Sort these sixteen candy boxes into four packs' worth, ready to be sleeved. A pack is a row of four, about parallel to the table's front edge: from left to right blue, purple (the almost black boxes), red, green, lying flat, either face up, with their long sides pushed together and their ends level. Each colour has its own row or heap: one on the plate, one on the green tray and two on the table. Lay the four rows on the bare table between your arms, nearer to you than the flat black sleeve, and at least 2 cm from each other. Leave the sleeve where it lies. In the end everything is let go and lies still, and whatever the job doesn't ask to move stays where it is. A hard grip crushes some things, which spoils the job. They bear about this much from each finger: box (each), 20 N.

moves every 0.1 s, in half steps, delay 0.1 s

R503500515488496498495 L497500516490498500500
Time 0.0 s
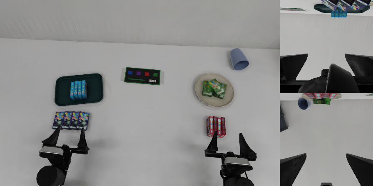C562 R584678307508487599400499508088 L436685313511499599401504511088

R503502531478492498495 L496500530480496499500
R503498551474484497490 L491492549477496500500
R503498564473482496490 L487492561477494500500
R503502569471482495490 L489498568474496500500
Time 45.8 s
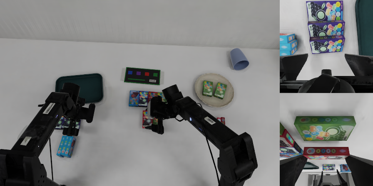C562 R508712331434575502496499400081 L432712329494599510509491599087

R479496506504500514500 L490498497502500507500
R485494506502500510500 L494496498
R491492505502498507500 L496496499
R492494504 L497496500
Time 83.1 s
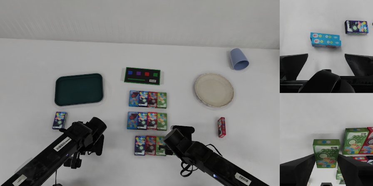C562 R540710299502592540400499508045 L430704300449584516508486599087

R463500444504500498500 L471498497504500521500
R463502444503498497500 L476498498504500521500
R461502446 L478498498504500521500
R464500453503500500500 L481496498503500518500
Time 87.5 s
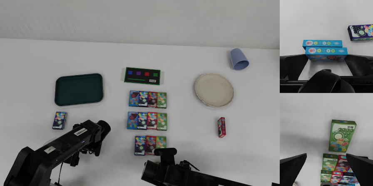C562 R531710283507594534401510493087 L423715302429570509512500599081

R557488528476468478500 L522472492497498475495
R557488528478468480500 L545472495496498466505
R557488528476466478500 L561480498495498465500
R556490530475466480500 L572486499495500462500
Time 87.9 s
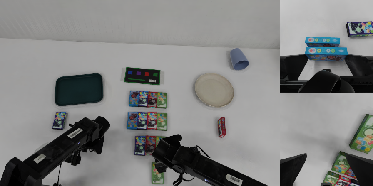C562 R544707291517596522407523472087 L432710302445584507510498599081

R557492531475468480500 L577490500495498458500
R557492528475468480500 L578494502494498457500
R556492530477468481500 L580496500495500455500
R557492531477468481500 L581498501495500455500
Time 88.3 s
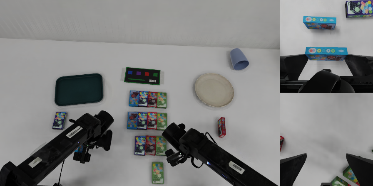C562 R554706297526596514416529455087 L444709302465594504509499600081

R559492535478468480500 L583498505498500455500
R559494535476468478500 L586498508499498453500
R558494534476470478500 L586498508499498453500
R558496534477470481500 L588498509498498452500
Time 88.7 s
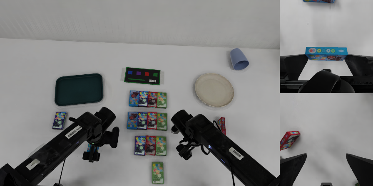C562 R566705304538592506430533437087 L458710303491600502508499600081

R558496534477470481500 L588500509498498452500
R559496535477470481500 L591502509499498450500
R559496535478470480500 L591504509498498452500
R559498535478470480500 L580504506498498452500
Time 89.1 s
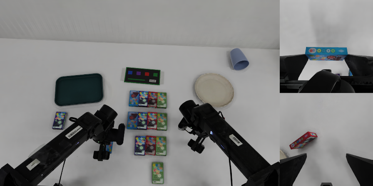C562 R578704311549587502447532422087 L472711304518598500506499600081

R553500533477472481500 L567504506498498455500
R534502522485482490500 L546498506500498469500
R526502519485482490500 L539496509501498467500
R526502519485482490500 L536498506499498466500
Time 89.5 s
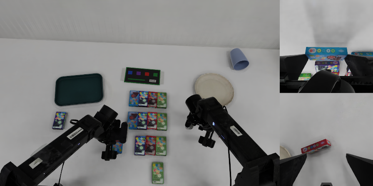C562 R586703316558581501462528412087 L480712304537593498505500600081

R527504517486484489500 L535496505499500466500
R521504515488484490500 L532492505501500467500
R516504513486484492500 L526492506501500467500
R514504511486486492500 L523492506501500470500
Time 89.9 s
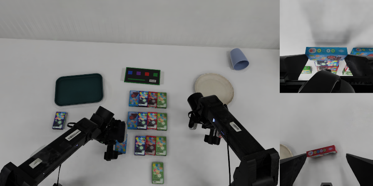C562 R591703319565576501474524407087 L484713304552585497504501600081

R511504509489488494500 L523492506500500474500
R511506506489488494500 L522492505502502476500
R511508506488488493500 L522494505501500473500
R512510507486486492500 L520494504500500472500
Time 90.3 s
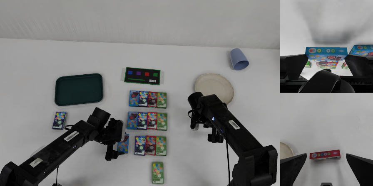C562 R594703321570571502483520404087 L486714304563578497503501600081

R507508503491490495500 L516490505500500477500
R503506500494496498500 L513490506501502486500
R500506497 L510492503502502491500
R498506496 L509492502502502494500
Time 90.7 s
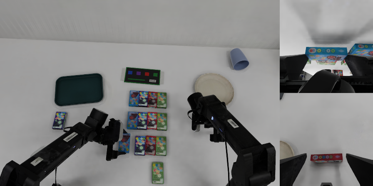C562 R595704322573569503488517402087 L487714304568573497503501600081

R498506496 L509492502502502494500
R498506496 L509492502502500494500
R497506497 L506494502
R497506497 L503496500
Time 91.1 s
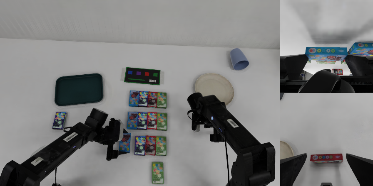C562 R595704322572569502487517402087 L488713305569572497503500600081

R497504497
hold
hold
hold
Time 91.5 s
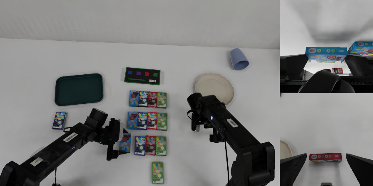C562 R594704322572570502487516402087 L488713305570572498503500600081

R502512501 L502510501
R505524504 L503522500
R506520515 L504526501
R504510524 L506526499
R502506520502500501500 L513520500
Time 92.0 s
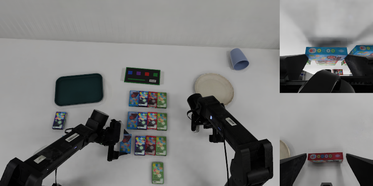C562 R595708323572570501487515402087 L489717304570571497503500600081

R501508511 L519516502
R501518506495500503500 L522510505
R499526504490500502500 L520506504
R500532503485500503500 L515504504
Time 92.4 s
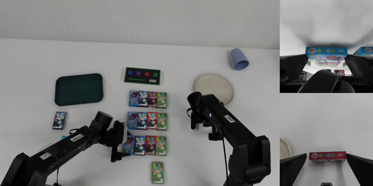C562 R595711324571570499487511402087 L493719303571571496504501600081

R499534502482500503500 L509502508
R501526498485500503500 L505502509503500503514
R500516497487500503500 L502502510503500503507
R501506498494500501495 L499502507503500503505
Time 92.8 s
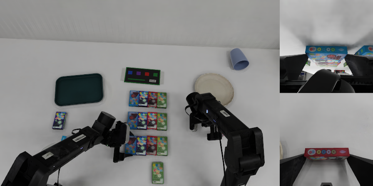C562 R595716325570571492487502401087 L494719304571571496504501600086

R501502498497500500495 L499502507
R501502498498500499490 L499498507
R501502498498500499490 L498492506
R497496500498500499492 L497478503
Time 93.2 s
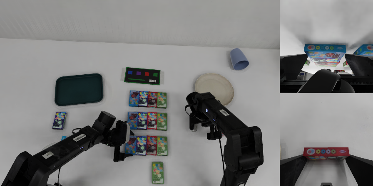C562 R595716324570571491487501401081 L494718304570571496504501600087

R494490501498500499495 L497462503
R486478499500498513495 L478456508502498504500
R477470497503498525505 L457458512502498507500
R459470485503498531500 L440466513502500510500
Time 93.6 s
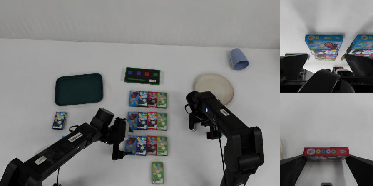C562 R593713324565576491487500401081 L491710306570572498502500600087

R443480472503498528500 L436470513501502511500
R431490462500498528500 L433476513501502511500
R429492461502498532500 L433478513502502510500
R432492460504500534500 L432482512502502510500
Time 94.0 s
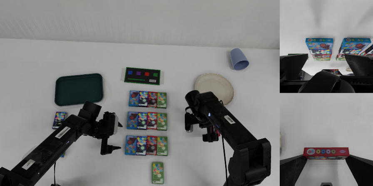C562 R581710318549587493489498401081 L479705310565576500502498600087

R431494462504500534500 L432484512501502508500
R429496463504500534500 L430486513501504508500
R428496465504500534500 L430490513501504511500
R427496467505500535500 L430494510501504511500
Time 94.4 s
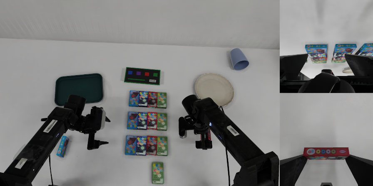C562 R569709311531595495491498400081 L466701314562579502502496600087

R427498467505500535500 L429496512501502511500
R427498467504500537500 L429500512500502510500
R427498467504500537500 L429500512500502510500
R424498467505500535500 L428504509501504511500
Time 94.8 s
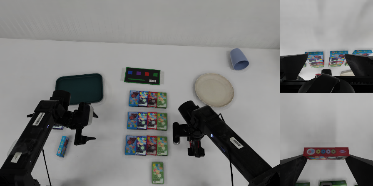C562 R556709304510599496492497400081 L453701318557582504501494600087

R424498467505500535500 L430504510501504511500
R423498468505500538500 L429506512500504510500
R424496470505502538500 L429508512500502510500
R423496468505500538500 L428512509498502512500
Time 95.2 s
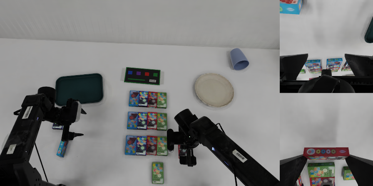C562 R543710296489599497494497400081 L439701322553585507501491600087

R421496470505500538500 L431514509498502512500
R421496470505500538500 L431516509500502510500
R420496472504502539500 L431518509498502509500
R420494472504502539500 L433520510498502509500
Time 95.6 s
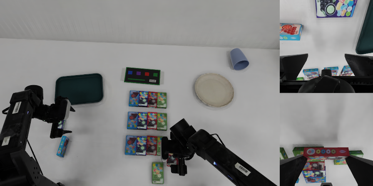C562 R531710289469595499495497400081 L426704326547588509501490599087

R420494472506500541500 L434524508498502509500
R419492470506500541500 L441526506498502509500
R422492473505500538500 L449526505500502510500
R443488488505502529500 L469516503499504507500
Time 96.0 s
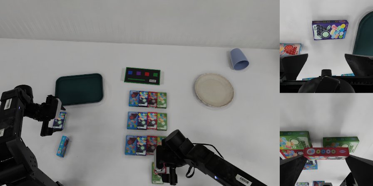C562 R518712282451587500497498400081 L415708328543590509502489599087

R451488491504502527500 L479512501498502506500
R450490488506502525500 L481514498498502506500
R450490485504500524500 L481514498
R458486492504500524500 L484514497
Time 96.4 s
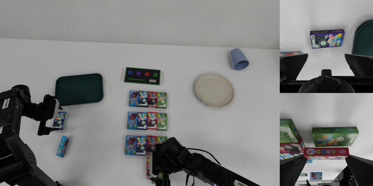C562 R511713278442581501496498400081 L412710330540591511503487599087

R464488494504500521500 L488512496496500505500
R468488495503500518500 L489510494
R471488497505500517500 L492508494
R474488497505500517500 L493510492
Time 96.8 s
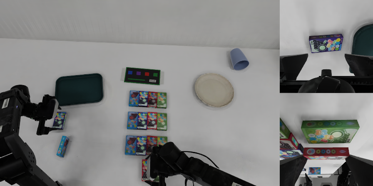C562 R507713277436577501496499400081 L410711331538592511503487599087

R474488497503500515500 L493510492496500502500
R474488497503500515500 L493512492
R476486498503500515500 L495510491
R483488499502500510500 L496508489
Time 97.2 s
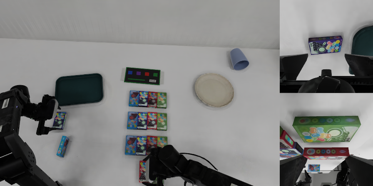C562 R505714275432573502496499400081 L409712331538592512503486599087

R487486503502498510500 L499508489
R489486504502500507500 L499508489
R489488504502500507500 L499506489
R489488504502500507500 L499504492
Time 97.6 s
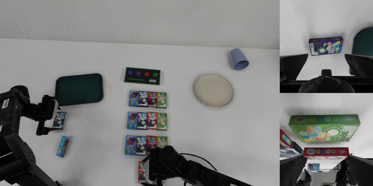C562 R504713275431573502496499400081 L409713331537592511503487599087

R492490504503500505500 L501502493
R494492501 L501502496
R497494500
hold
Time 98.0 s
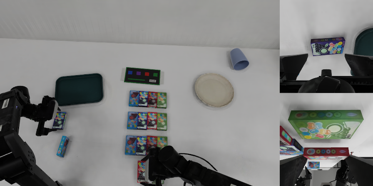C562 R503712275430571502497500400081 L409713330538592510503488599087

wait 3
R499510502 L500514503500500503500
R500522503 L499528507
R504530501 L499522517
R508530499 L500510526
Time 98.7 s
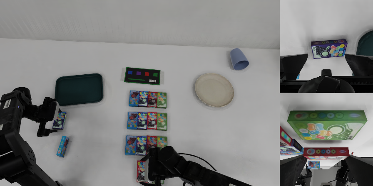C562 R503715276429571503496500400081 L409717330537593508504489599087

R514522498 L500504523500498500500
R520518498 L499504517497498500500
R522512498 L501508508490500502500
R524506499 L502508504486500502500
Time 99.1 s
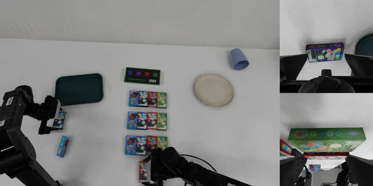C562 R506718276429571503495500400081 L409718333537593506504492600087

R520504498 L502506501486498502500
R515506494 L500504500487498500500
R511508493498496499514 L502500501493500499495
R507508495498498499508 L502498501497500500495
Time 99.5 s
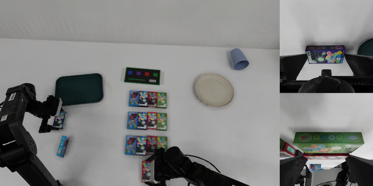C562 R508717276429570503496500400082 L409720332537593498504500600085

R505506494498498499506 L502498501500500500490
R504506495 L500498503502500501490
R504500495 L500492503502500501491
R503494497 L500486503502498501495
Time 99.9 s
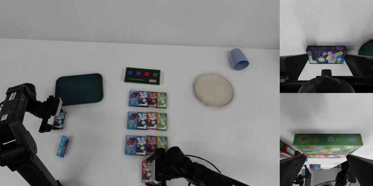C562 R509718276429570503496500400087 L409720332537593498504501600081

R504478498 L502470501500498500495
R501462498 L501456498500500500495
R517460508501500496500 L516444487500500500505
R536464516502500491500 L530440478
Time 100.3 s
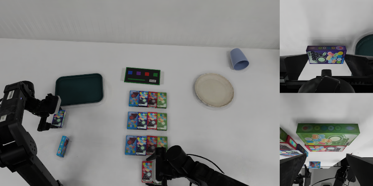C562 R509711277429570503496501400087 L410713332536593498504501600081

R548470520504502488500 L544442471
R549472519506500487500 L549452468
R548474520506500487500 L554460464
R549474522506500487500 L557462464
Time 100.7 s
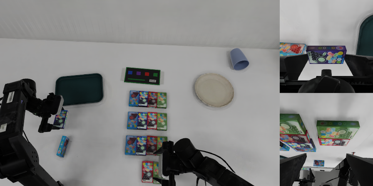C562 R518705282433574508494505400087 L418704326535593498505500600081

R549474522507500488500 L560466464
R551474520507498488500 L561470462
R551474520506498487500 L563474463
R549474519504498488500 L563474463
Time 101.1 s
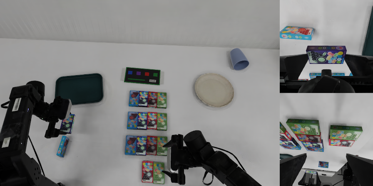C562 R527699287439578513493511401087 L429698319535594498505501600081

R549474519504500488500 L566478463
R549476519504500488500 L566482463
R549476522504498488500 L566484463
R551478520504498488500 L564486465
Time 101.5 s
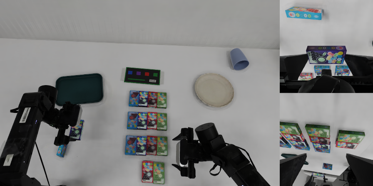C562 R536693293444581518493516402087 L441695311535594497505502600081

R549478519504498488500 L566490466503496497500
R549478519504498488500 L566494466504496495500
R549480522504500488500 L566496466504496495500
R551480520504500488500 L565496467503496497500
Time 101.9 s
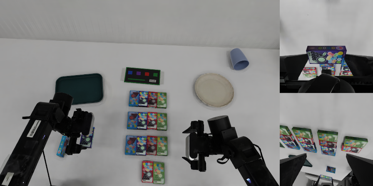C562 R545688298450584522493522403087 L453694303535594497506501600081

R551480520504500488500 L565500467503496497500
R551480520504500488500 L564504469504494498500
R552482521504500488500 L562508471504494498500
R552484521504500488500 L561510472504494498500
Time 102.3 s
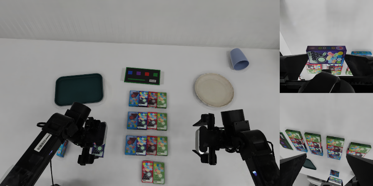C562 R555683304456585527493527404087 L465695294535593496506502600081

R546486519504500488500 L561512472504494498500
R540490514504500488500 L564514472505494497500
R532494511504500488500 L563516473504494495500
R528496510503500487500 L564518475504494495500
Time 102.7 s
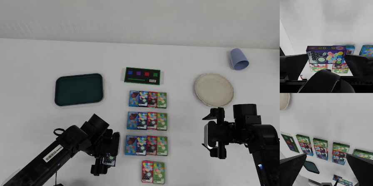C562 R562680308462587532495533406087 L476699287535594496506502600081

R521498506503500490500 L564524475504494495500
R516500503502502491500 L563530476504494495500
R514500501501502493500 L558528480505496494500
R510500500 L542516493505496494500
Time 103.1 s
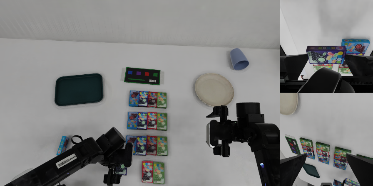C562 R565680310467588535496535407087 L487705280534594496505502600081

R507500501501500496500 L534514496505496494500
R506502499 L529518495504496495500
R506502499 L528520494504498495500
R505502497500502497500 L526514500505498494500
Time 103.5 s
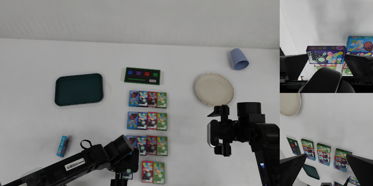C562 R566680310468588536497537407087 L491709278534594497505502600081

R504502498 L524510502505498494500
R504502498 L522508502504498495500
R503504497 L519508502504498495500
R503504497498502499500 L517506501504498495500
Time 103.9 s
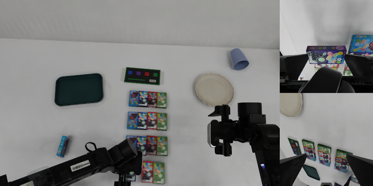C562 R567679311469588537497538407087 L493712277534594497504502600081

R504504498 L520506501503498493500
R503502500 L519504502503498493500
L515500504504498495500
L511496506504498495500
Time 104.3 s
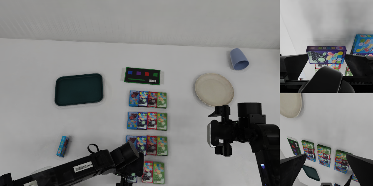C562 R567680310470588536497537407087 L494714276534594497504501600081

L509496508504500495500
L511494506502500494500
L511494506502500494500
L506496505
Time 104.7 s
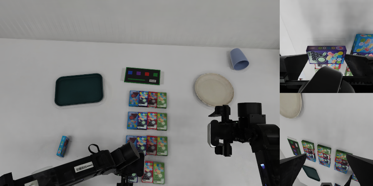C562 R567680310470588536497537407087 L495714276535594498504501600081

L505496504
L504496501
L503498500
hold
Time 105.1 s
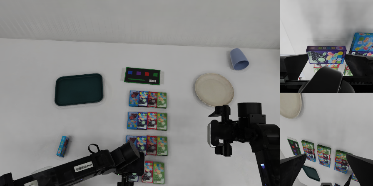C562 R567680310470588536496537407087 L495713277536593499503500600081

L501508498
L503520497
L503526497
L504528498
L513522497
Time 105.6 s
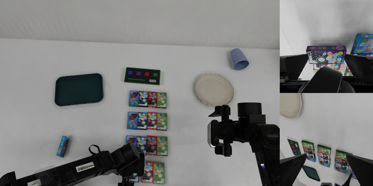C562 R567680310470588536496537407087 L496717277537593499504500600081

L520516498
L523508500
L524502502
L519500502
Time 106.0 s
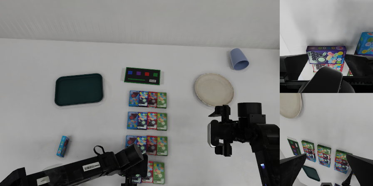C562 R567680310470588536496537407087 L500719276537593497505501600081

L513502503
L507502503503498500514
L505500504503498500507
L500500503502498501505
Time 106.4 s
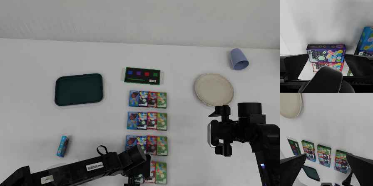C562 R567680310470588536496537407087 L502719276537593498504501600086

hold
L499496502
L499492502
L499476502
